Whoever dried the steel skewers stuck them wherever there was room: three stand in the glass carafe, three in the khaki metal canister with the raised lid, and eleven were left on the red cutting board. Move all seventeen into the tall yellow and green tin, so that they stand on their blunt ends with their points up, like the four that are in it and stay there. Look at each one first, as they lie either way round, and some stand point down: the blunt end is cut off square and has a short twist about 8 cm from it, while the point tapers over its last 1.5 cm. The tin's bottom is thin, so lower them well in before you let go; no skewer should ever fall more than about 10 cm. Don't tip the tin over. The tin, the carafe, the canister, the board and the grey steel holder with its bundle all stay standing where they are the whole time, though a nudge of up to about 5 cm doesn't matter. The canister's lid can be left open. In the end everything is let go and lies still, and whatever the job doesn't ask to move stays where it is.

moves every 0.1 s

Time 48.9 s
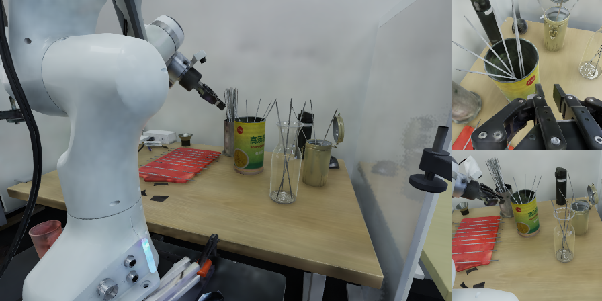C519 R498532465574566510504511401020e451425357

R466531491500505520500
R468530495500504519500
R469534500500505521500
R469539504500506523500
R477531506500504519500
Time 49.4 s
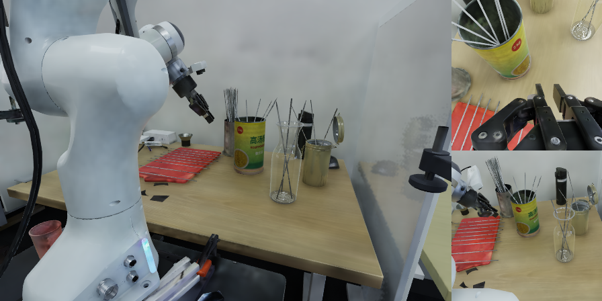C519 R487544461559581504492511401020e452426358

R480533511501505519500
R480535516501506521500
R483529517501504519500
R484532522501505519500
R484535526502505520500
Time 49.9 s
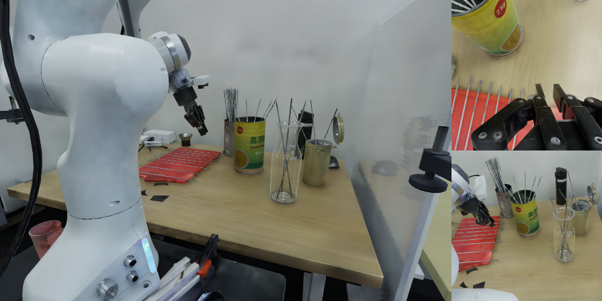C519 R481556462541591500482508402020e455428365

R485533526502505519500
R486536529502505520500
R486538532502505520500
R486536533502505520500
R486539534502505520500
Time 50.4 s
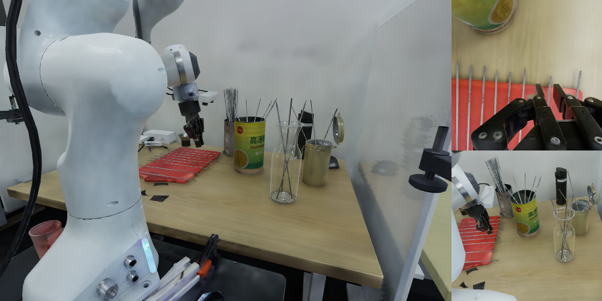C519 R476570467521598498472504404020e462433375

R486541535503505520500
R487540535503505519500
R490529530503504515500
R492526526503502511500
R493522523504500508500
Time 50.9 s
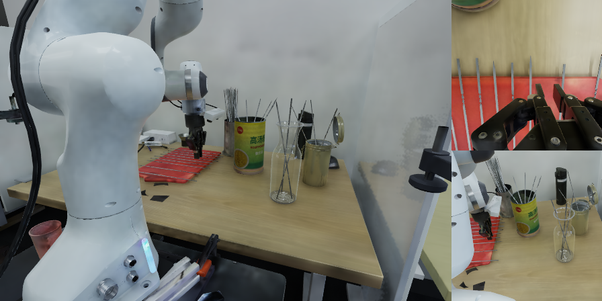C519 R473583473506600497465499406020e469441385

R493519521504500506500
R494517519504500505500
R496514518503500505500
R498511517503500504500
R499509517503499503500
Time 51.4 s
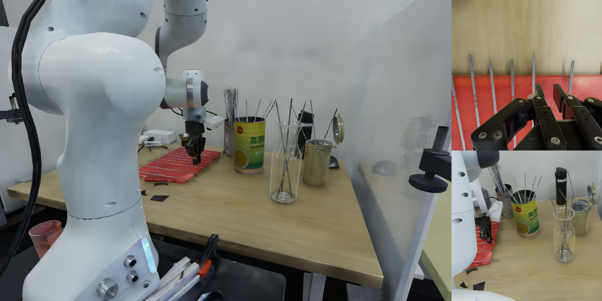C519 R471590474502600496465497406020e471445389

R500509516504499503500
R500508516504499503500
R501509516504499502500
R502506515504499502500
R502503515504499502500
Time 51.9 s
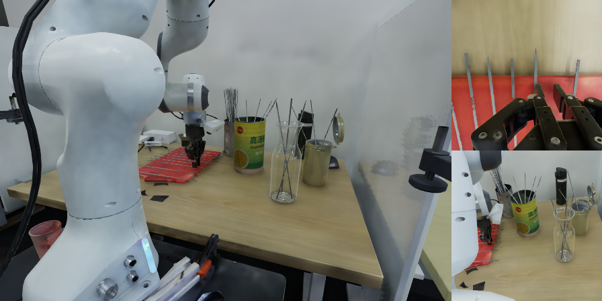C519 R471593475501600497464497407020e472447391

R502501514503499501500
R502499514503499501500
R503498514503499501500
R502498513503499501500
R502499511503499501500
